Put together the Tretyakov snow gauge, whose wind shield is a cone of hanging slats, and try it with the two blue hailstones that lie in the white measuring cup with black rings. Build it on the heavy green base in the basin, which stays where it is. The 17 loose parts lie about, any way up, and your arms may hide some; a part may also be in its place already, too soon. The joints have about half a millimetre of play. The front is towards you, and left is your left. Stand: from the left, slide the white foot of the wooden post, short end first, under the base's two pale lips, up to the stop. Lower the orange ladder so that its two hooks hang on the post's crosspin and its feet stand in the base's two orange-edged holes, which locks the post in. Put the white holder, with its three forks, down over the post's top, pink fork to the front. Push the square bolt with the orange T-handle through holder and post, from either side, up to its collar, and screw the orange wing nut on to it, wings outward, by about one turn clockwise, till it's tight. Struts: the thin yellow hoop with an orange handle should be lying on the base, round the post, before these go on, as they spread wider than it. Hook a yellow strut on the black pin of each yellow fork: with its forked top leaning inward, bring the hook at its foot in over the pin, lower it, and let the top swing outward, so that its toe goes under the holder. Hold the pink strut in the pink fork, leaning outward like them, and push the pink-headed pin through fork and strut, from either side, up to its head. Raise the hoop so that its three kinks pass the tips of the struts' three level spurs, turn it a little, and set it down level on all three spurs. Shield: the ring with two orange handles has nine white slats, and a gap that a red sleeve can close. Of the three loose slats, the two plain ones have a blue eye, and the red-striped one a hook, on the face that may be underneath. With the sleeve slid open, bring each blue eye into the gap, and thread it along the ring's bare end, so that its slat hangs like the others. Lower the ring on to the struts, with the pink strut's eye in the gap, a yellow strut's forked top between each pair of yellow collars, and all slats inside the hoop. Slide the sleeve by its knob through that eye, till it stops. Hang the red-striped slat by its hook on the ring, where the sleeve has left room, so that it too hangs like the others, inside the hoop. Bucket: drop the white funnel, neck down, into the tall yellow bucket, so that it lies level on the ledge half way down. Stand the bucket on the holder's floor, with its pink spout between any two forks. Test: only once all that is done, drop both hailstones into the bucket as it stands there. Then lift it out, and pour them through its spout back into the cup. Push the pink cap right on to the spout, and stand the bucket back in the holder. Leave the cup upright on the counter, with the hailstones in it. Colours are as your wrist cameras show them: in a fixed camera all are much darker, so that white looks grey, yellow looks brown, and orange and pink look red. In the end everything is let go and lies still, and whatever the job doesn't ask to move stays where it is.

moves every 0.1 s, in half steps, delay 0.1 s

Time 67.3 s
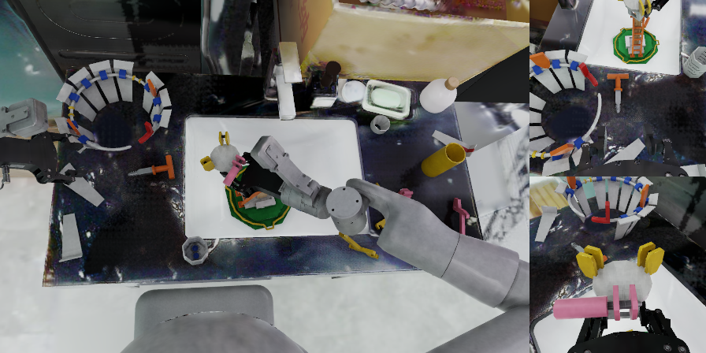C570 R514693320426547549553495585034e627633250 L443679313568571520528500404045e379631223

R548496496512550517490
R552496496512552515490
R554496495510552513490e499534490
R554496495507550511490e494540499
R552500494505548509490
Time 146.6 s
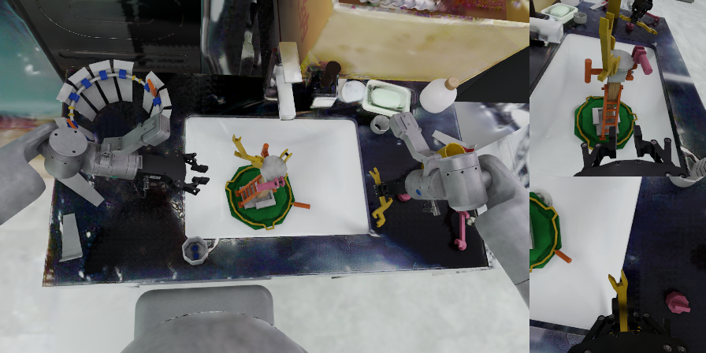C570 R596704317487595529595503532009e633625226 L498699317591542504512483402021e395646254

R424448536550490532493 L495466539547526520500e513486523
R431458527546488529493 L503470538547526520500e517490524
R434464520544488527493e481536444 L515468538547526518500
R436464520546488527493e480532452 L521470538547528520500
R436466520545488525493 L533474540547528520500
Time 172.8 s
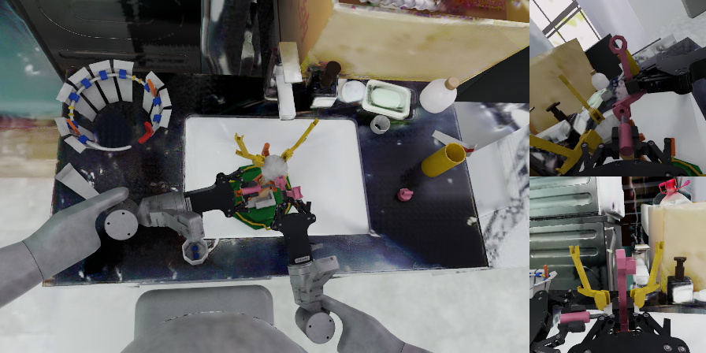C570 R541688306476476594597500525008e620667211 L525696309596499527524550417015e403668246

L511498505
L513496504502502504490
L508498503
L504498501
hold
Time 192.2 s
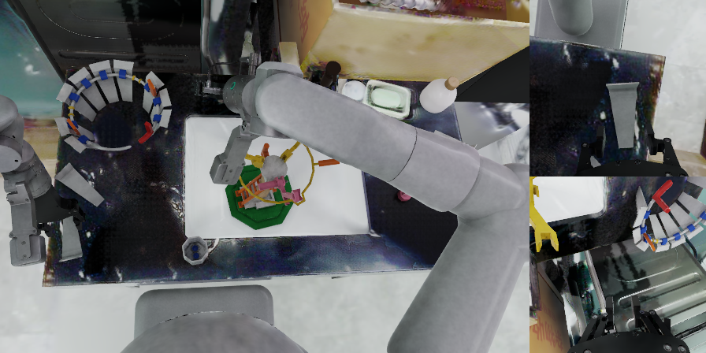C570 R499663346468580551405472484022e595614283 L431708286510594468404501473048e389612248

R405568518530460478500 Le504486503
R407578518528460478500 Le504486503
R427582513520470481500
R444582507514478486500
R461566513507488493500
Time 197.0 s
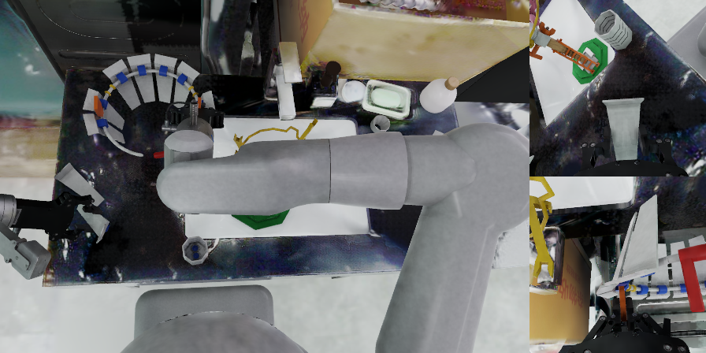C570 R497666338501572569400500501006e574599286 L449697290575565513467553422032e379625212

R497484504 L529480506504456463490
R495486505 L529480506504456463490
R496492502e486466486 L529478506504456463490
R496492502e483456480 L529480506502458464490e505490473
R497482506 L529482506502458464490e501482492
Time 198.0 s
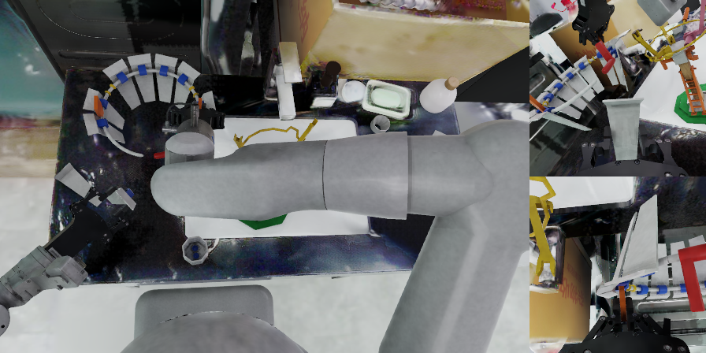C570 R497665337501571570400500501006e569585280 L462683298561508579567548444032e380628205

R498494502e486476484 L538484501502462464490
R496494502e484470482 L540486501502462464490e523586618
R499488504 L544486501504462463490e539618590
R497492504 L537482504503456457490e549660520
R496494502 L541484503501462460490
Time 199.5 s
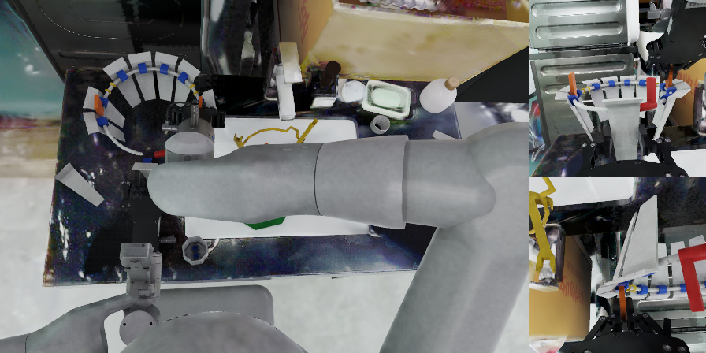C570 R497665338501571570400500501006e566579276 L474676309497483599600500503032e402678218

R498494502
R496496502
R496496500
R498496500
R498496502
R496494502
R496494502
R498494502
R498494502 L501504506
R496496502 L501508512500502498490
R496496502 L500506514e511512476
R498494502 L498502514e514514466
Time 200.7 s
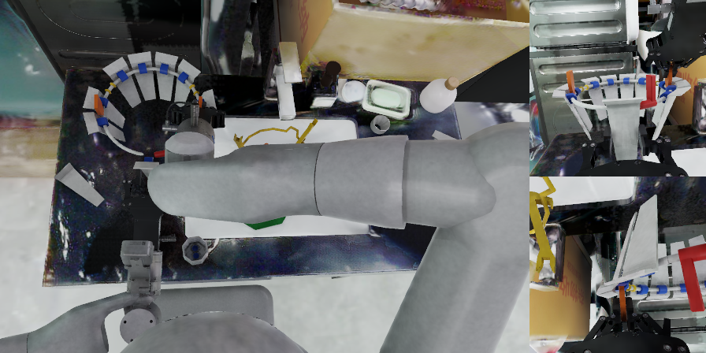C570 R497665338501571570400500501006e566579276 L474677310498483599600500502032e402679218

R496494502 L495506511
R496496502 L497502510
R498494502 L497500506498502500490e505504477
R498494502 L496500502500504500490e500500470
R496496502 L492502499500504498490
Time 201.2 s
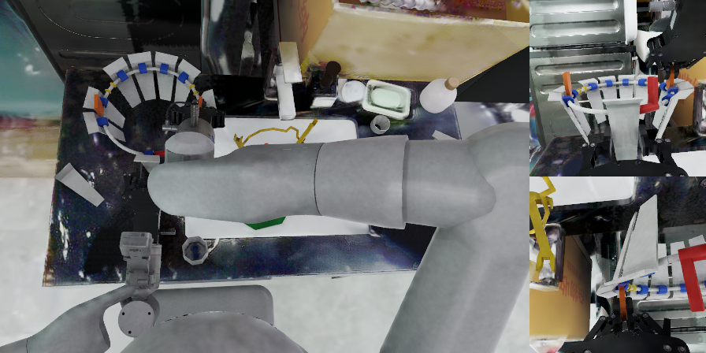C570 R497665338501571570400500501006e566579276 L474677313499483599600500501032e404680213

R496496502 L492502501500506500490
R498494502 L492500501500506502490
R496494502 L494500501500506500490e490490481
R496496500 L494498501500506500490e492492481
R498496502 L492502499500506500490
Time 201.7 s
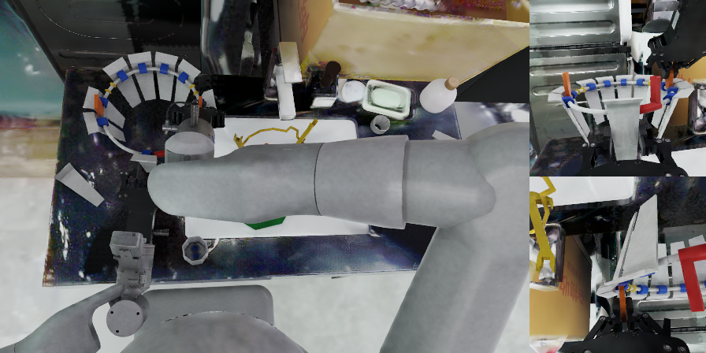C570 R497665338501571570400500501006e566579276 L473677313505483598600500495032e401678210

R498496502 L492500499
R496494500 L492500499500506500490
R496494500 L494500501500506500490
R496496502 L492500501500506500490
R496494502 L494500501500506500490
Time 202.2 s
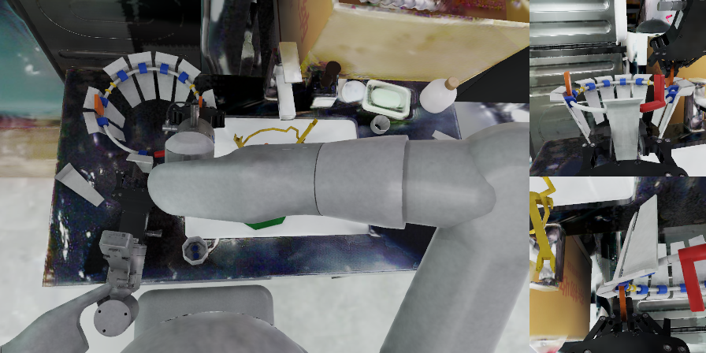C570 R497665338501571570400500501006e566579276 L471678313510483598600500490032e398675209

R496494502 L494498501500506500490
R498494502 L496498500
R496494502
R496494500
R496494502
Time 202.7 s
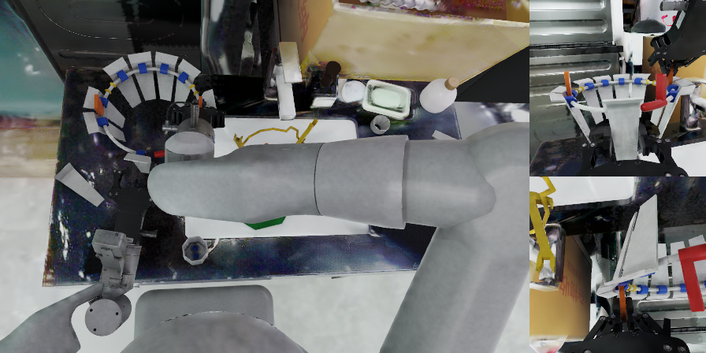C570 R497665338501571570400500501006e566579276 L470677313513483598599500487032e395671209

R496494502
R498494502
R498494502
R496496500
R496496500
R498494502
R498494502
R496496500
R496496500
R498494502 L496500500500504500490
R498494502 L492500501500510500490
R496496500 L486500504500514502490
R496494500 L482500504500518502490
R498494502 L478500505500520502490
R498496502 L477500507500522504490
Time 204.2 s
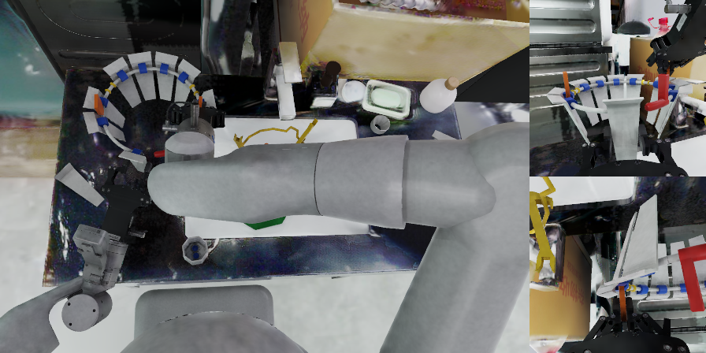C570 R497665338501571570400500501006e566579276 L468677313525484595597499475032e390663209

R496496500 L479500509502522504490
R496494500 L477500509502522502490
R498494502 L477502509500522502490
R498496502 L477502511500520502490
R496496500 L477500513502520502490
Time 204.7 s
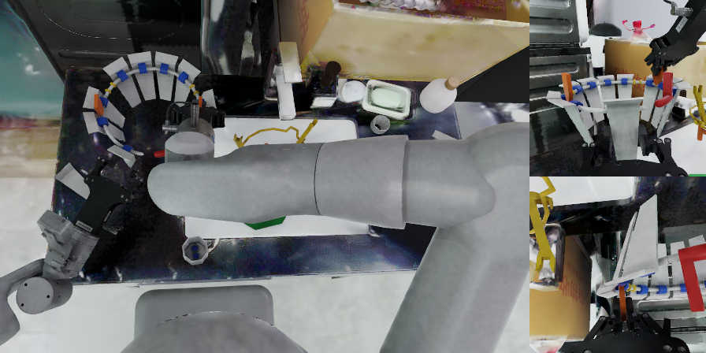C570 R497665338501571570400500501006e566579276 L463677315545483588589499454032e383651211

R496494500 L477500513502522502490
R498494502 L479502513500522502490
R498496502 L481502512500518502490
R496496500 L485500510502512502490
R496494500 L487500512502512502490
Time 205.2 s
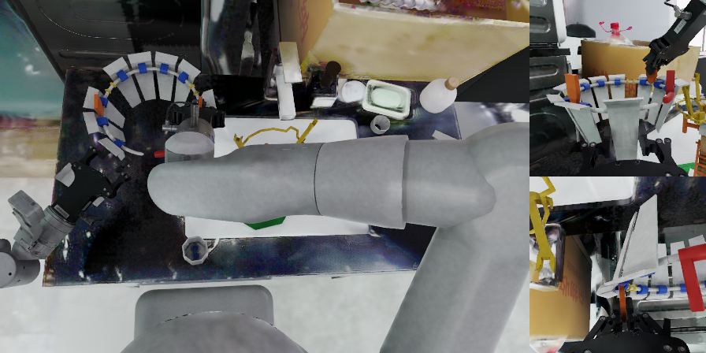C570 R497665338501571570400500501006e566579276 L459677317561483578579499438032e382646213

R498494502 L489500511500514502490
R498496502 L489502509500510502490
R498496502 L491502507500508500490
R498494500 L493502509500508500490
R498494502 L495502507
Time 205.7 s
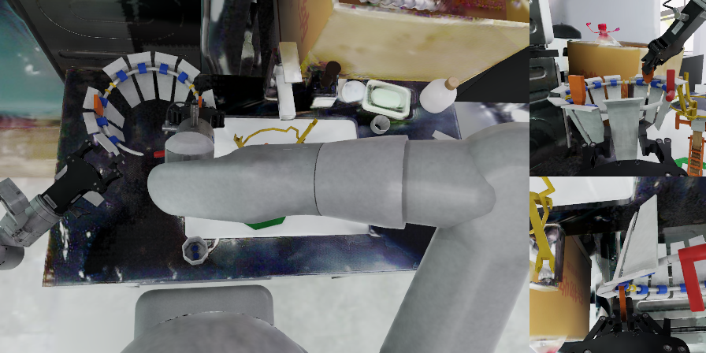C570 R497665338501571570400500501006e566579276 L457677319569483570572500430032e382646214

R498494502 L499500504
R498494502
R498494502
R498494502
R498496502
R498496502
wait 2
L500502500500500500514
L500502500500500500510
L500502500500500500507
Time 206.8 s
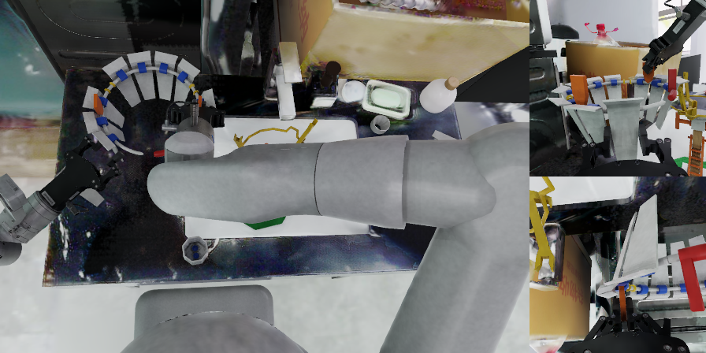C570 R497664338501571571400500501006e566579276 L457677320570483570571500429037e382647215

hold
hold
hold
hold
hold
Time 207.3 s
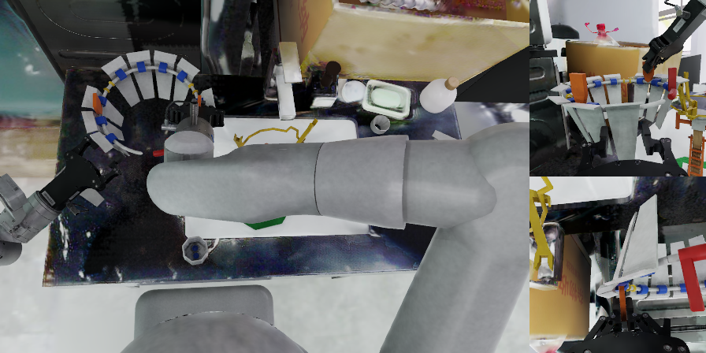C570 R497664338500571571400500501006e566579276 L457677320569483570571500430041e382646214

L488502487
L477506477
L456516471494500503473
L442522469488500503473
L425540493471500508482
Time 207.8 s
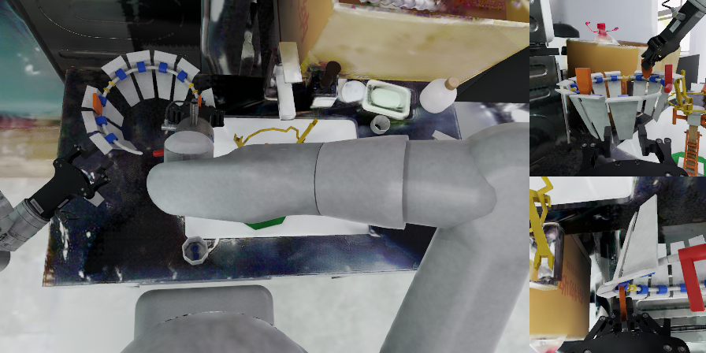C570 R497664338500571571400500501006e566579276 L451679315570484570571499429025e381642213

L415556517453502510500
L411558517449502512500
L413556511451500512500
L415558500451500512500
L416560492451500512500
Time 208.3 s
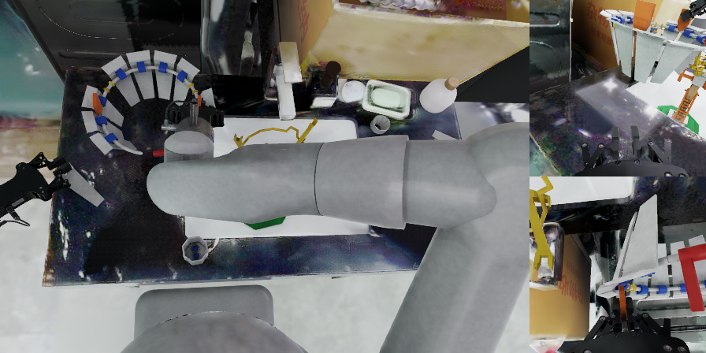C570 R497664338500571571400500501006e566579276 L430695316571521567570474434014e379632211

L425554483457500509500
L437550478465500508500
L475538495481500506500
L512526515494498503500
L520510514
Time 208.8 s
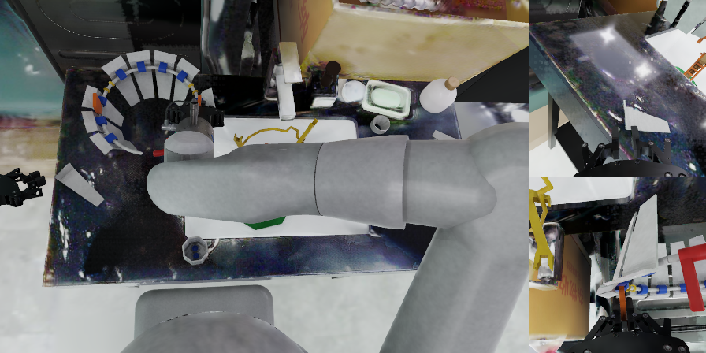C570 R497664338500571571400500501006e566579276 L417708313568546557573460444014e379632211

L509500505
hold
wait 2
L511506509
L520512516
L522510515
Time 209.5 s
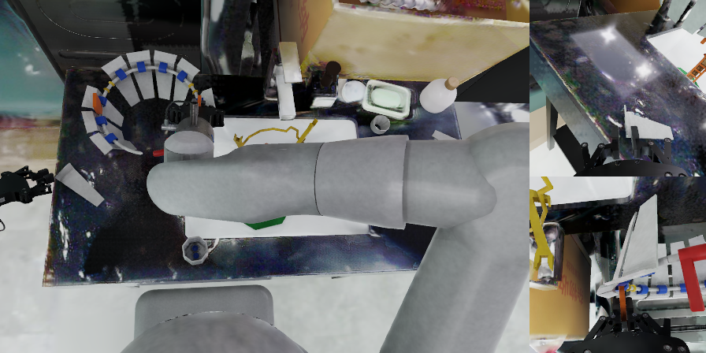C570 R497664338500571571400500501006e566579276 L420710315568546557573460444014e379635212

L516508514
L512508513
L511506511
L509504509
L509504509
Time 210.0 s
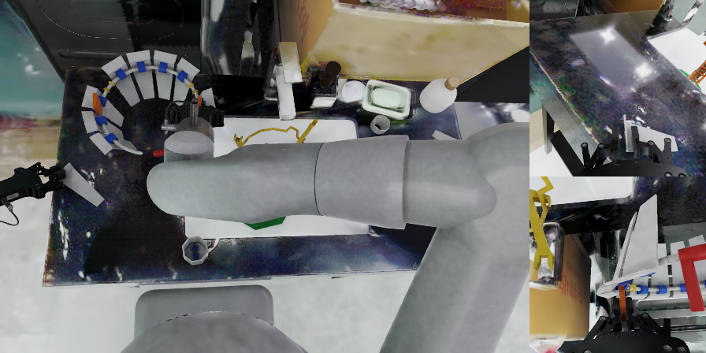C570 R497664338500571571400500501006e566579276 L424713318568546557573460444014e380639214

L509506509
L509506507
L505502505500502500485
L500500502500502500485
L500498502502500500494
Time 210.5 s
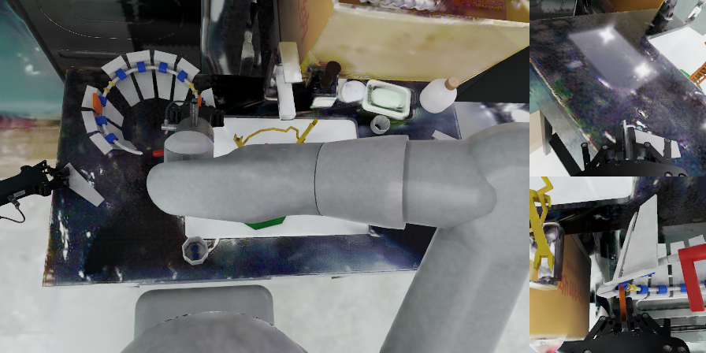C570 R497664338500571571400500501006e566579276 L426714320569546556573460444004e380641215

hold
hold
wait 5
R499500506500494500496 L498478500
R498498512500486500496 L498456500
R500498514498482500496 L510432485504504503498
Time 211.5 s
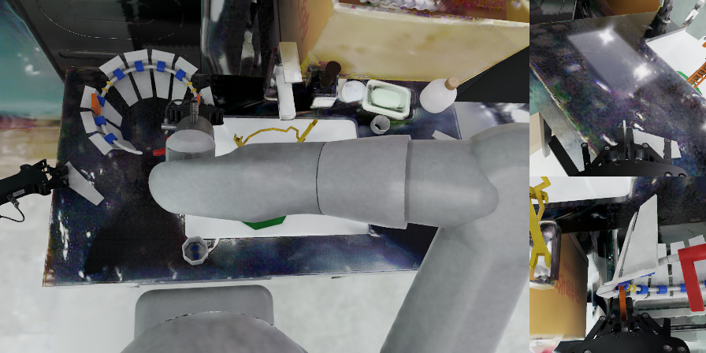C570 R496664339498571571400500497006e567579275 L426711320569545557572460444002e380639214

R501500512498482500496 L525416471511508507498
R501500512500486500496 L543412458518514514498
R501500508500488500496 L559416452522520517498
R500500504500494500496 L571418451527524519498
L573420455531524520498
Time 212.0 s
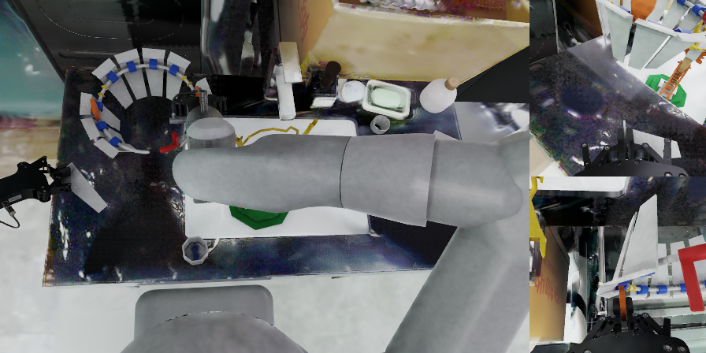C570 R496663342488571570401499484006e572579275 L436690311571544555568477431002e379621208

L580420460533526520498
L584422463533528522498
L589426471535530524498
L592430477539530525498
L593442484539530523498
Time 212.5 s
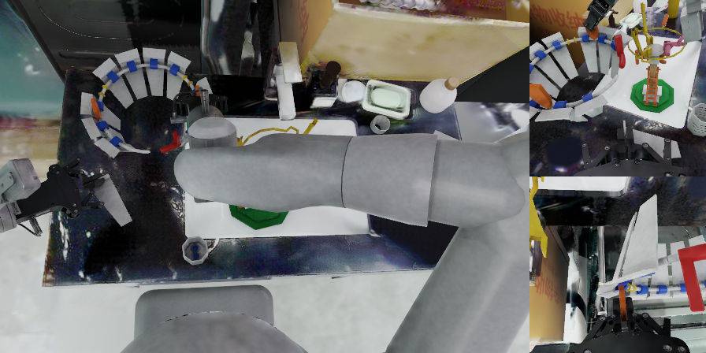C570 R496663342488571570401499484006e572579275 L458671302575542550550514414002e381610204

L594450490539532523498
L593462503539530521498
L588472511537528520498
L558494527524520511498
L527508543513512504498
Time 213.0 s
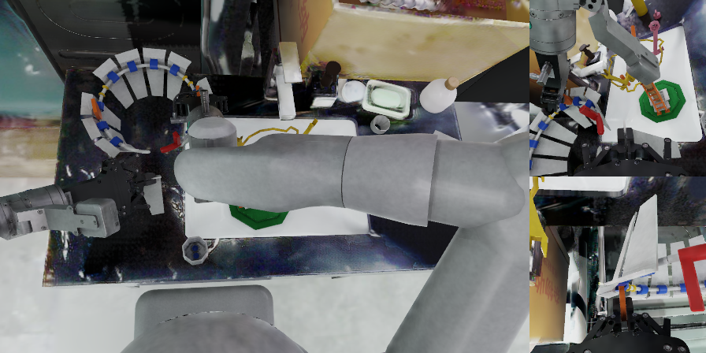C570 R496663342488571570401499484006e572579275 L480663302578544544520550416002e379626210

L504512546506502501498
L496508537
L495506521e508532513
L499502508e505520505
hold
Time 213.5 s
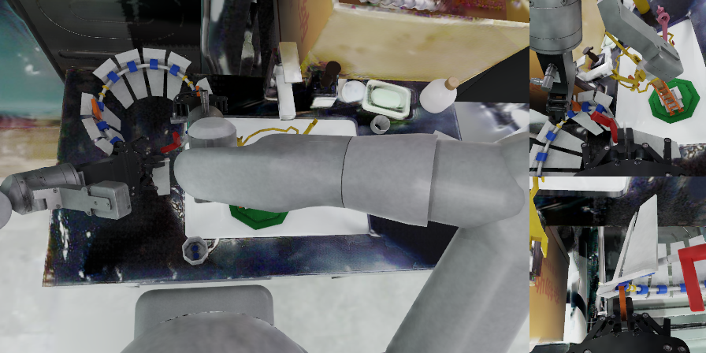C570 R496663342488571570401499484006e572579275 L481665310579543544517554417002e380641218

hold
hold
L495500507
L493498511
L494496513
L496496513
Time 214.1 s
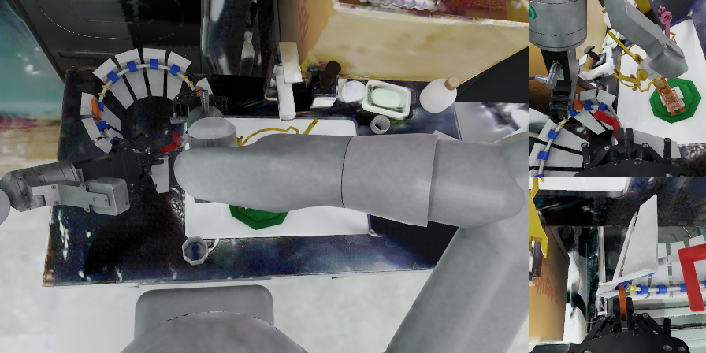C570 R496663342488571570401499484006e572579275 L480664311579543544517554417002e381642219

L495498511
L497500510
L497500510
L499500510
L497500504500504500498
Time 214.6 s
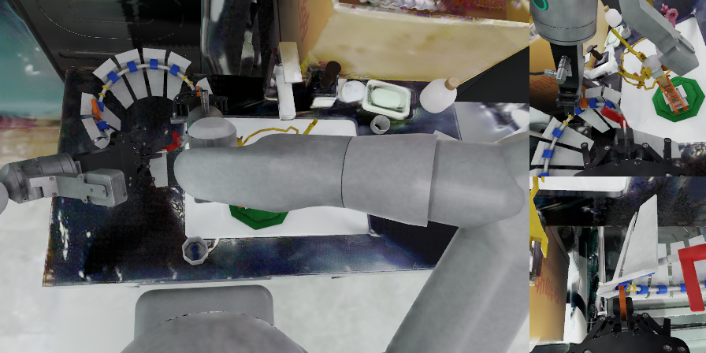C570 R496663342488571570401499484006e572579275 L479664314579543544517554417002e381644221

L496500500498506500498
L494498501500506500498
L496498500500506498498
L496500499500506500498
L496498499500506500498
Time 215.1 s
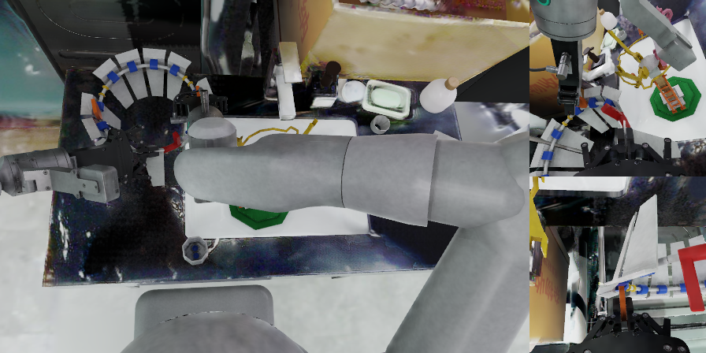C570 R496663342488571570401499484006e572579275 L478664314581543540513553416002e382645222

L494498501500506500498
L494500501500506500498
L496500500500506500498
L496498499500506500498
L496498499502506500498
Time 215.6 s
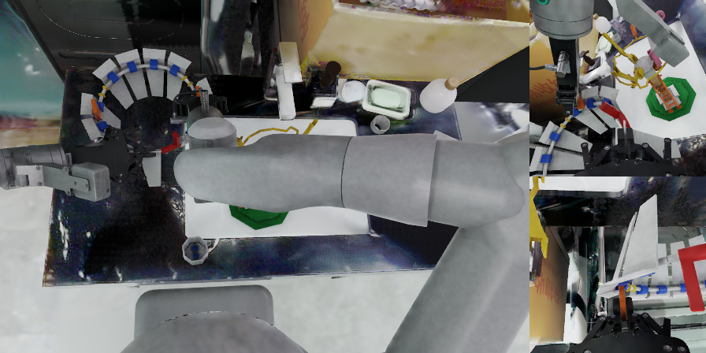C570 R496663342488571570401499484006e572579275 L477664314583543535508553416002e382646223

L496500500500506500498
L496500500500506500498
L496498500500506500498
hold
hold
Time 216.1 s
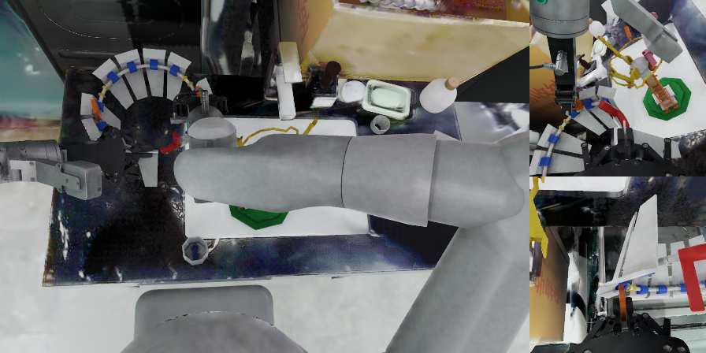C570 R496663342488571570401499484006e572579275 L476664314585543531504553415002e383647224

hold
hold
L498500498500506500498
L494500499500510498498
L488500499500514498498
L486500500500516500498
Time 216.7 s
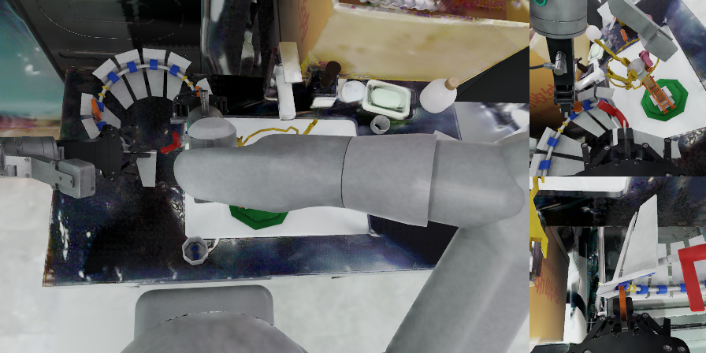C570 R496663342488571570401499484006e572579275 L475664313587543526499553415002e383648226

L490500501500510500498
L492498501500510500498
L488500501500514500498
L490498501500512500498
L492498501500508500498e500490514
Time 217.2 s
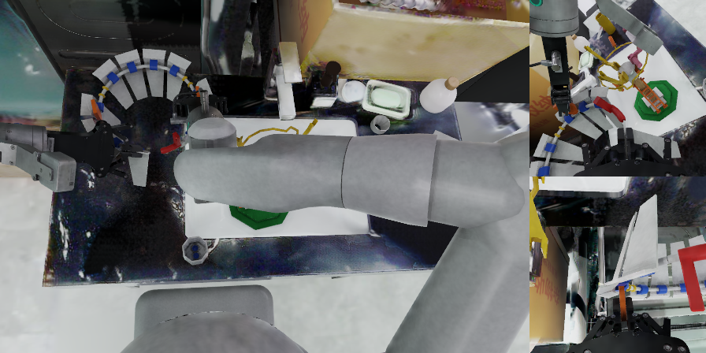C570 R496663342488571570401499484006e572579275 L472664313589543515489553416002e385650231

L492498501500510500498e498484514
L492500501
hold
hold
hold
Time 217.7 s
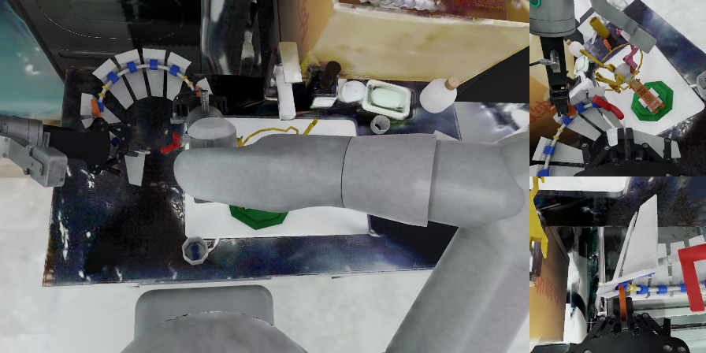C570 R496663342488571570401499484006e572579275 L470664313590543511484553417002e385648233

L500500500500500500514
L500500500500500500510
L500500500500500500507
hold
hold
hold
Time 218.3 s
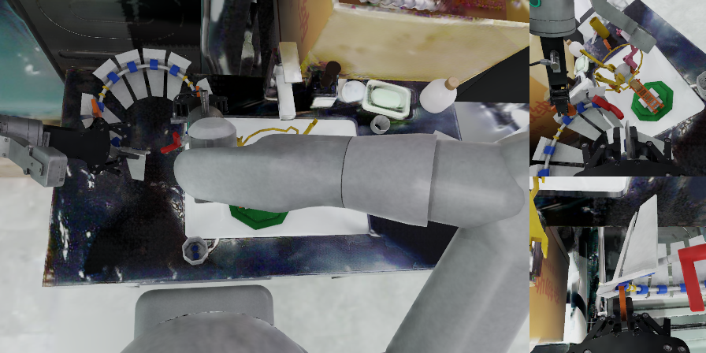C570 R496663342488571570401499484006e572579275 L470664313590543511484553417011e385648233

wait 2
L488494498
L473488497
L476490501
L480490500
L480490498e489472489
L476490501e489468489
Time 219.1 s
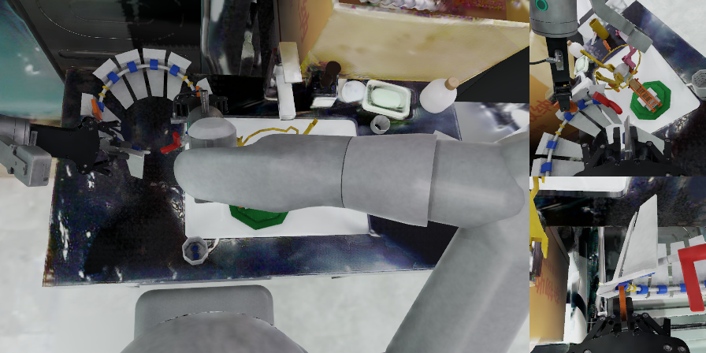C570 R496663342488571570401499484006e572579275 L466662312590543510484553417011e384647232

L478494501
L486496500
L488496499
L488494499
L486492500
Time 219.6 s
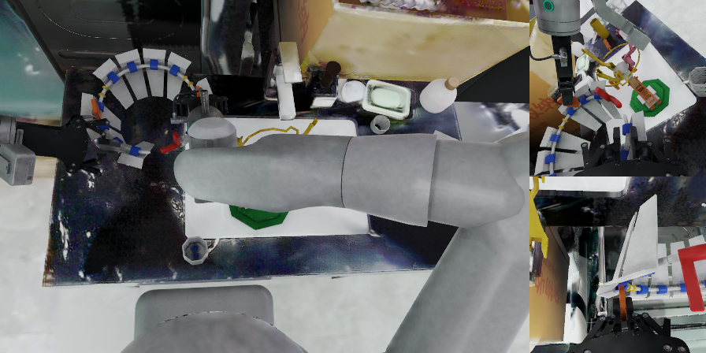C570 R496663342488571570401499484006e572579275 L463660312590543510484553417011e383642230

L486494500e493478493
L490496501e493480495
L494500501
hold
hold
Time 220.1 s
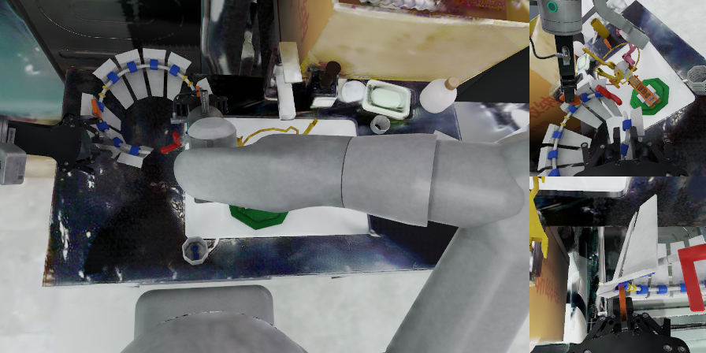C570 R496663342488571570401499484006e572579275 L461659312590543511484553417011e382640230

hold
hold
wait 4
R508490519
R515480538496500500496
R545462555494500503496
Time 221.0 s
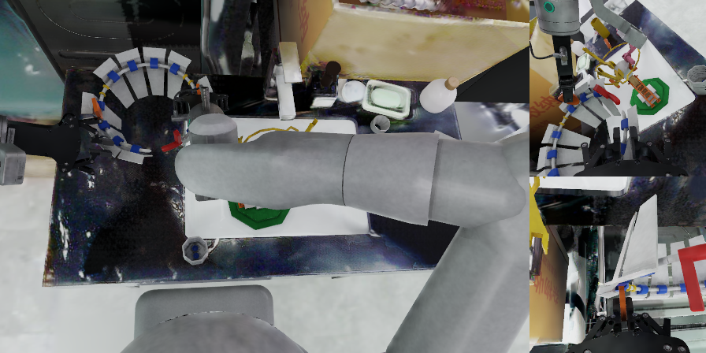C570 R497662344488571569401500483006e574579274 L461659312590543511484553417011e382640230

R570450560493498505496
R597440552493500505496
R608436541495500505496e597516468 Le498486498
R615440516499500504496e609524456 Le496484499
R618448495499500506496
